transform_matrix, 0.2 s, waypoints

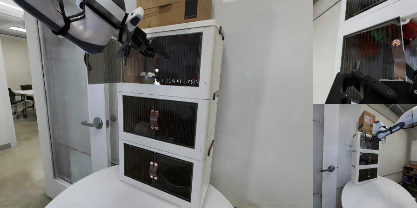R 860 -90 690, 68 -54 -49, 62 78 0, 89. Camera 240 -327 628, 90 38 -19, 40 -92 2
matrix: -0.386 0.624 0.680 0.860 0.304 0.781 -0.545 -0.090 -0.871 -0.004 -0.491 0.690; gripper: 0.089

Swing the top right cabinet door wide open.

matrix: -0.397 0.616 0.680 0.803 0.308 0.788 -0.534 -0.100 -0.865 -0.003 -0.502 0.689
